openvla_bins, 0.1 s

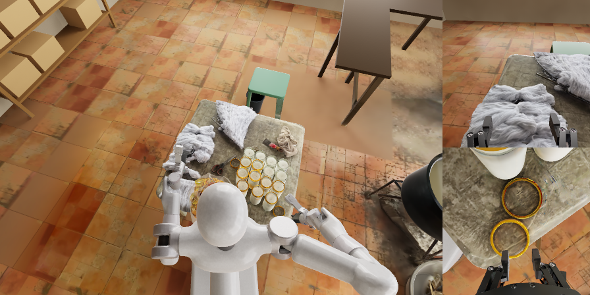R 397 402 1290, -19 27 94, 79 -52 31, 28. L -212 -2 1390, 14 -72 68, 99 11 -9, 71. Camera 1454, -1 -49 -87

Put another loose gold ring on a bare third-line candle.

128 132 129 127 128 128 98 128 128 128 128 128 128 255
